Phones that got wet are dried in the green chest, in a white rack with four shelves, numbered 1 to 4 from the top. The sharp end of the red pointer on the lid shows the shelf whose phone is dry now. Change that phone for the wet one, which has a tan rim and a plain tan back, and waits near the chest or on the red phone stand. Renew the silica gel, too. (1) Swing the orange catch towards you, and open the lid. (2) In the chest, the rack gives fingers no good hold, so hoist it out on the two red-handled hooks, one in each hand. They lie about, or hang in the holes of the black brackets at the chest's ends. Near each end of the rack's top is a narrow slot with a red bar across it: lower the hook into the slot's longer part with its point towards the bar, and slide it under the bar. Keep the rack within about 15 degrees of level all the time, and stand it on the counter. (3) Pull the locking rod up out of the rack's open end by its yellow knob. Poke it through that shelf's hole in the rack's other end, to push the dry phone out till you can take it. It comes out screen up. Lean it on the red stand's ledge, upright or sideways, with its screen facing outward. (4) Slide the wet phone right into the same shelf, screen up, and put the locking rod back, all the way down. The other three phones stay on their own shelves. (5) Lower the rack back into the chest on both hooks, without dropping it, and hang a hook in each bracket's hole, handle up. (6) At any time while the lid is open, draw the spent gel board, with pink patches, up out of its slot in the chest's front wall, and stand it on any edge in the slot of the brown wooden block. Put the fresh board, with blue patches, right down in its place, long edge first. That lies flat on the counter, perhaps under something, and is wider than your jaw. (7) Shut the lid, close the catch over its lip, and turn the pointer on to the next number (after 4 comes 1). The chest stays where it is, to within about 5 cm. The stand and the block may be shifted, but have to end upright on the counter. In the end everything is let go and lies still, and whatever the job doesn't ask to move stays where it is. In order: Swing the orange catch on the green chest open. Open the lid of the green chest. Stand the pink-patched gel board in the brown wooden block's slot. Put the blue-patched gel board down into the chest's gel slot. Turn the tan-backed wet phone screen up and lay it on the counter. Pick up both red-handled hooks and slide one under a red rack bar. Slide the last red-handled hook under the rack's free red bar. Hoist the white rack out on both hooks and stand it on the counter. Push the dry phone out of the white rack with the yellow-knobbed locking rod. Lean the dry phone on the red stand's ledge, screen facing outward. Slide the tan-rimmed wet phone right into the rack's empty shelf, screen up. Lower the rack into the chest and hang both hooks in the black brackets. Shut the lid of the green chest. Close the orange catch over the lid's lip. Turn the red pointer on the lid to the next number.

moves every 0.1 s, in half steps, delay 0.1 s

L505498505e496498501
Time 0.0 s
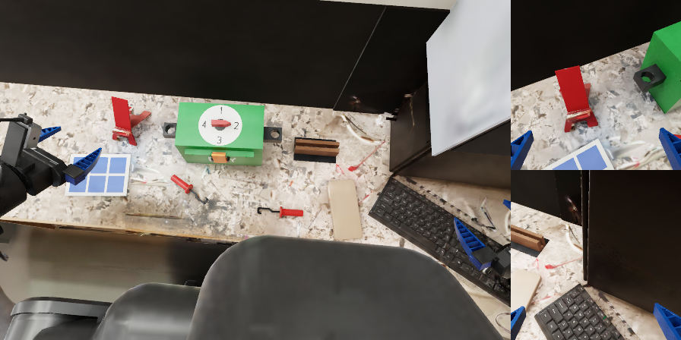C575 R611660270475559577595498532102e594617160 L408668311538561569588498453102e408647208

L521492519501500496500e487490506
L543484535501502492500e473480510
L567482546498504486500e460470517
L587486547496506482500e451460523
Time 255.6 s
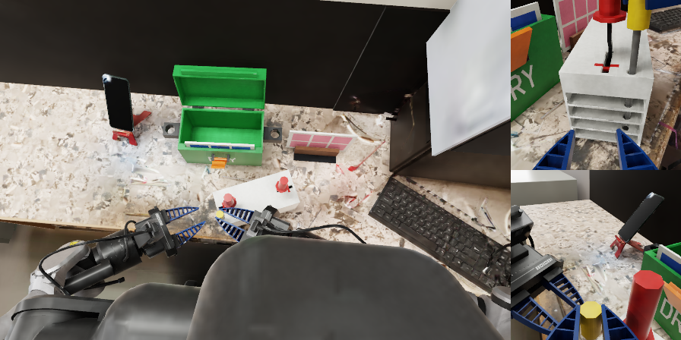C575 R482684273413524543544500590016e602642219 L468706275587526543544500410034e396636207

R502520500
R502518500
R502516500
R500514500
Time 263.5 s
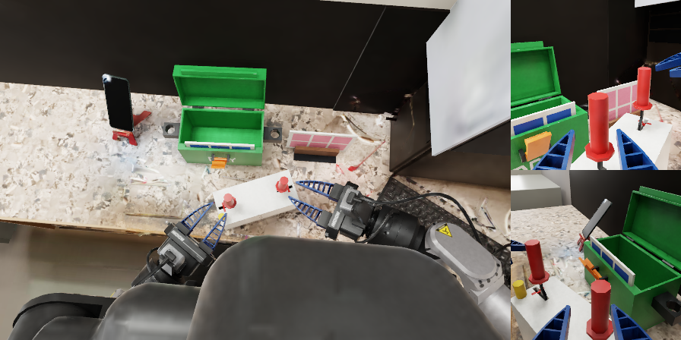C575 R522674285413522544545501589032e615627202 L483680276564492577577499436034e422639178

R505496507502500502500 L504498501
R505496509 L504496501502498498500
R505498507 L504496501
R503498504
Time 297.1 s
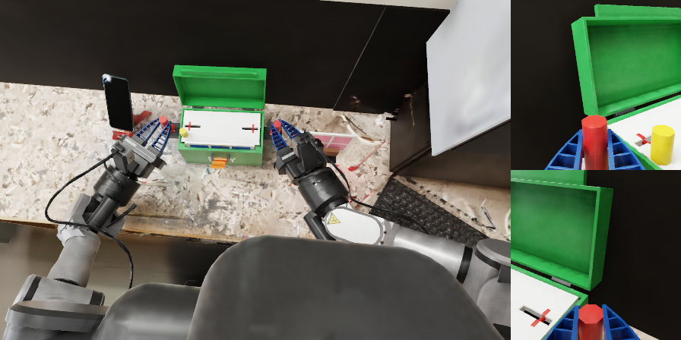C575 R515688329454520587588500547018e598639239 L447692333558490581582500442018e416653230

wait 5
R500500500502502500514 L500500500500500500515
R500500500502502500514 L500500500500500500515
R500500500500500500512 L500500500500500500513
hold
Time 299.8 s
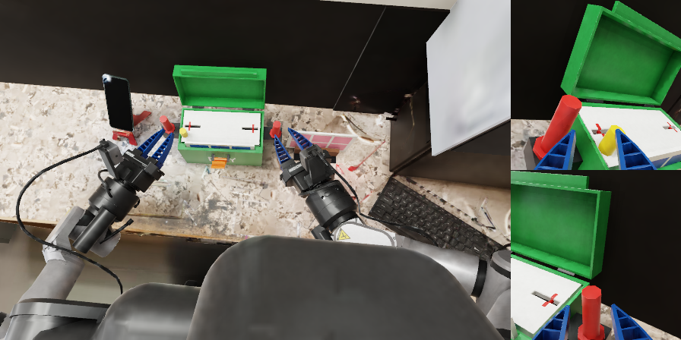C575 R518686322454519587588500547034e603638234 L450690324557504582572450452032e405646214

R506496487500502500505 L515492494469498482500
R506496487500500500506 L514488498466496486500
R508496487 L512484502465494493500
R508496487500500500506 L509480505464494499500
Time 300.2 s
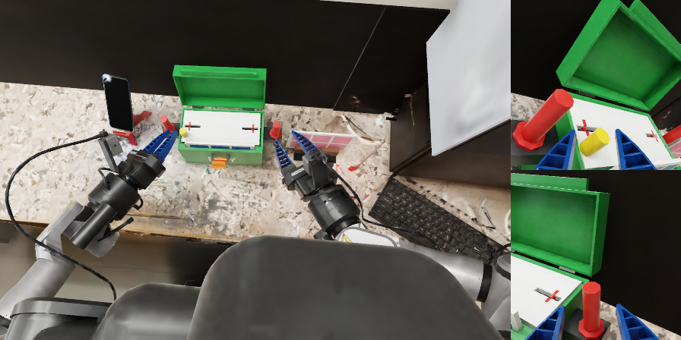C575 R519685319454519587588500547041e604637232 L453688324556517581566432469032e398639214

R508496487 L507480507464492503500
R508496487500500500506 L505478509465492509500
R508496487 L508474511467492508500
R506496487500502500506e506500481 L506474515469492510500
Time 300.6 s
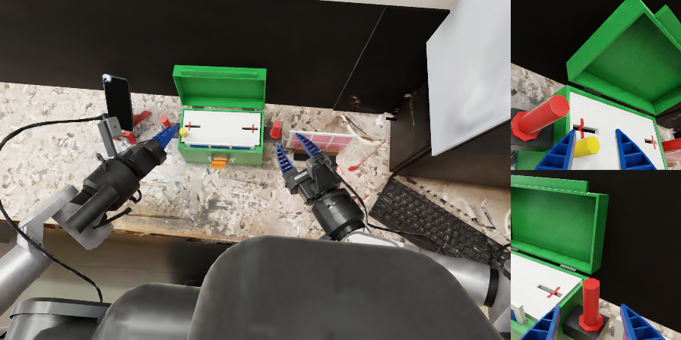C575 R521684317454519587588500547049e606636230 L453684326549540577569428493032e389628220

R506496487500502500505e506500481 L506476515469490510500e470424583
R505496493 L506480511481494507500e484444561
R505496495 L508480513485494506500
R507496493 L508486513476488503500
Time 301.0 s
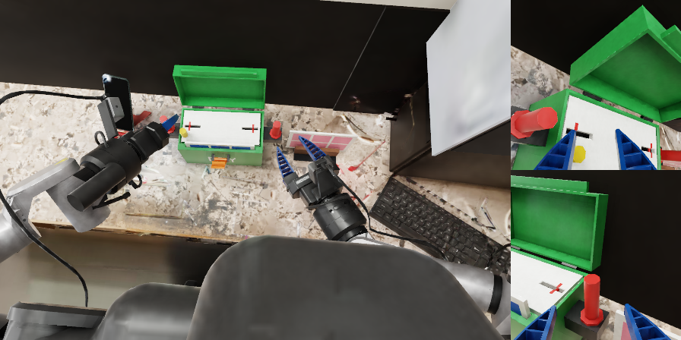C575 R522684314454519587588500547054e607636228 L454681328542556571573432511032e384616233

R505496493 L510478515482490502500
R505496493500500500505 L510478517484488500500
R507496493500500500505 L512482517482484498500
R507498493 L513478519484486500500
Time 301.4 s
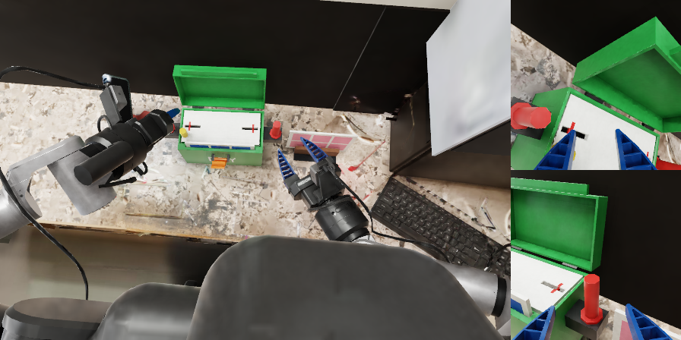C575 R522683313454519587588500547057e608635227 L456678331535567566571436528032e385612242

R505498491 L516480516486484498500
R505496491 L516480518485480496500
R505496491 L518482516485482496500
R507496491 L516480518487482496500
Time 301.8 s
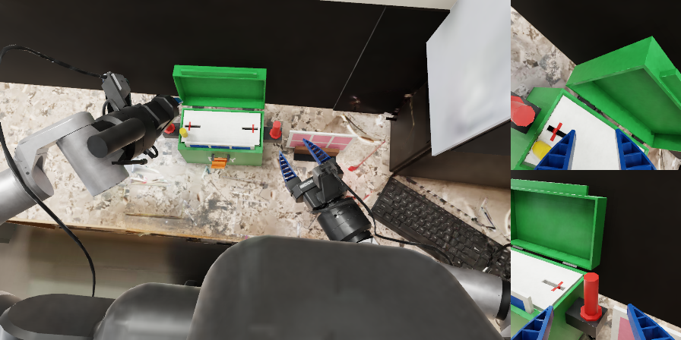C575 R523682312454519587588500547059e609634226 L458675334528574562565439544032e389614250

R507498491 L516482518487478496500
R507498491 L518482518487480496500
R505496491 L520482517489480493500
R505496491 L518484518491478493500
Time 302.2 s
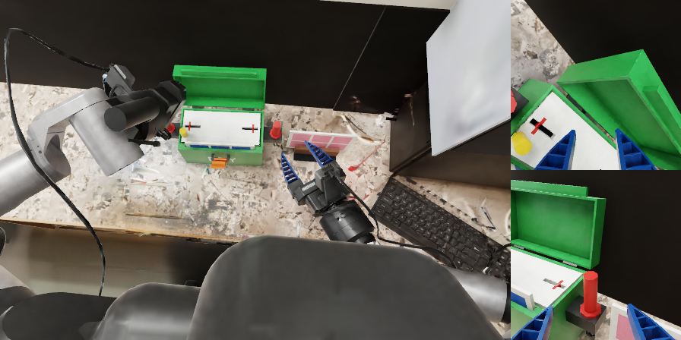C575 R524682310454519587588500547059e610633225 L461671338521579558556442559032e394616258

R505498491 L518486516491478493500
R505498491 L518486514491480495500
R505498491 L516486514491482495500
R505498493 L516486514491484495500
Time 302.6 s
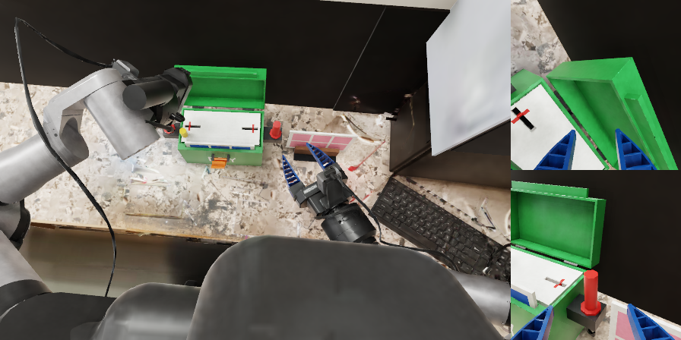C575 R525681309454519587588500547059e611632224 L464669341515582556543444570032e400619265

R505498493 L512488513493486495500
R505498493 L513490510494486497500
R503498496 L511492507494486497500
R503498496 L511492507496490497500
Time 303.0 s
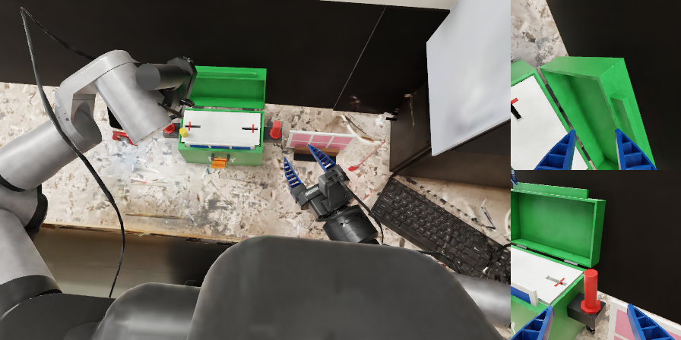C575 R526680308454519587588500547059e611632223 L467666343512584553533446577032e406619270

R503498496 L507494507496490497500
R503500496 L507494507496490497500
R503500496 L507494505496492497500
R504500497 L504496503496494499500
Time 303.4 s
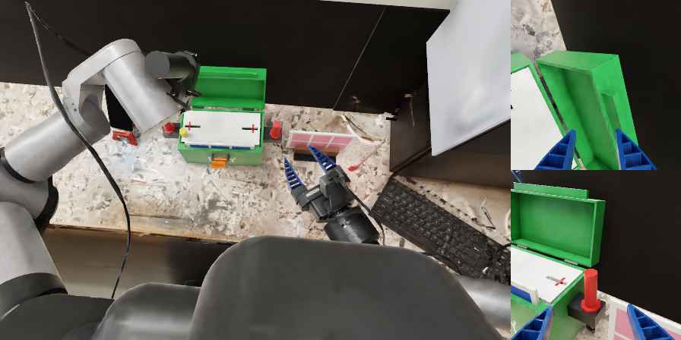C575 R526680307454519587588500547059e612631223 L468665344510585551527448581032e409619273

R504500497 L504496503496494499500
R502498498 L506496503498494498500
R501498496 L504496503498494498500
R501500496 L503496504498494498500
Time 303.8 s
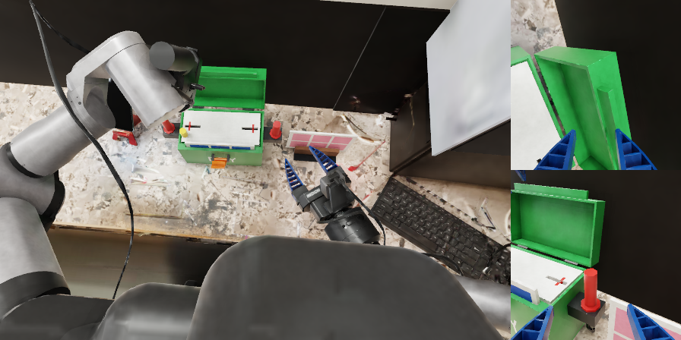C575 R526680306454519587588500547059e612631223 L469664345509586550522449583032e411619275

R504500497 L503496504496492499500
R504500497 L504496503496492499500
L507496505498494498500
R502500498 L504496503498494498500e505486509
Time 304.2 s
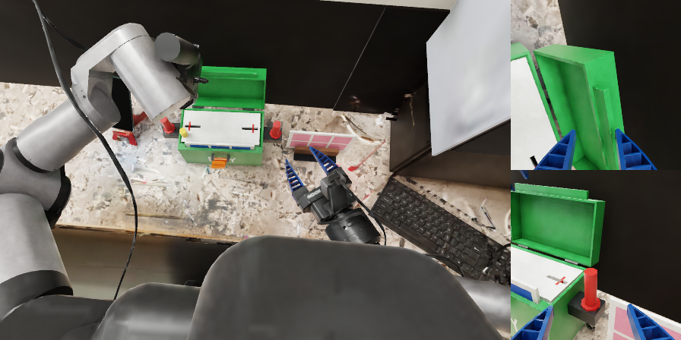C575 R526680306454519587588500547059e612631222 L470664346507587549518451585032e414618276

R504498497 L504496503496494499500e503484510
R504498497 L501496504498494498500
R504500497 L503496504498494498500
R502500498
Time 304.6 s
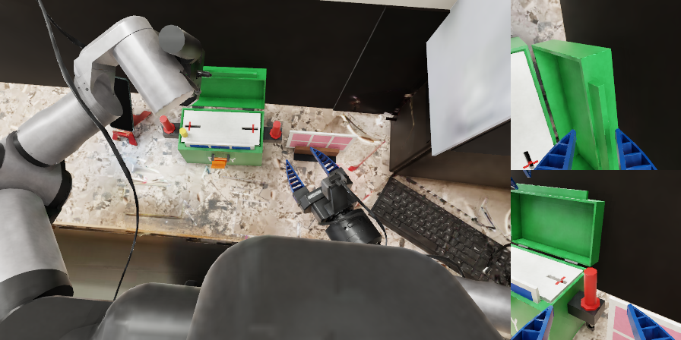C575 R527679306454519587588500547059e613630222 L471663347507588548513452587032e415617278

hold
hold
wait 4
L501510506
L502522512
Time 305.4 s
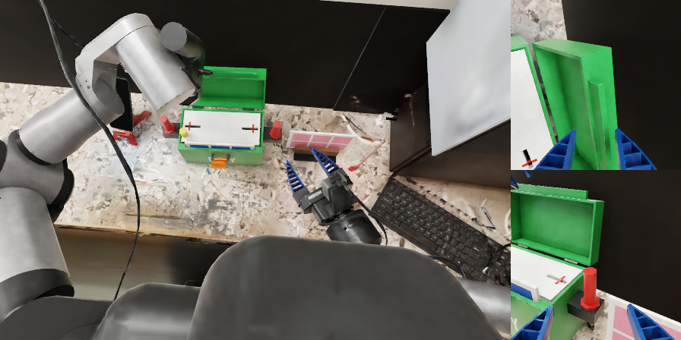C575 R527679305454519587588500547059e613630222 L471663347506588547512453587032e416617278

L502528514
L500530512
L499520508
L497508494506500499496
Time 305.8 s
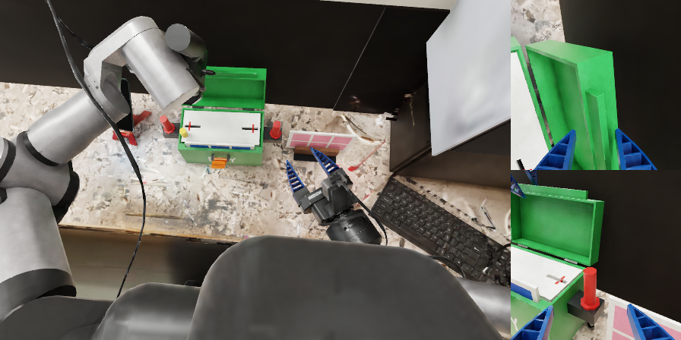C575 R527679305454519587588500547059e613630222 L472667350507588547512453587032e416619278

L498500482512500498500
L495500474516500498493
L494500472520500497495
L495502474516500500500
